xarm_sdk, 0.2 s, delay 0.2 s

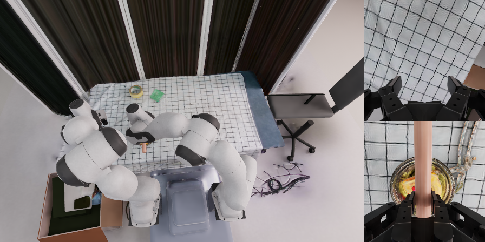R 390 257 85, 0 0 -100, 6 -100 0, 25. L 380 509 162, 0 0 -100, -91 -41 0, 74. Camera -183 29 1250, 50 -2 -87, -6 -100 -1
right.set_servo_cartesian([390.3, 257.4, 84.8, 179.8, 0.0, 3.2])
right.set_gripper_position(246)
left.set_servo_cartesian([380.1, 509.1, 162.2, -179.9, 0.0, -65.9])
left.set_gripper_position(743)

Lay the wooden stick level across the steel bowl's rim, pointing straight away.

right.set_servo_cartesian([392.4, 258.9, 66.3, 180.0, -0.2, 3.1])
right.set_gripper_position(52)
left.set_servo_cartesian([380.1, 509.2, 162.3, -180.0, 0.1, -66.0])
left.set_gripper_position(747)
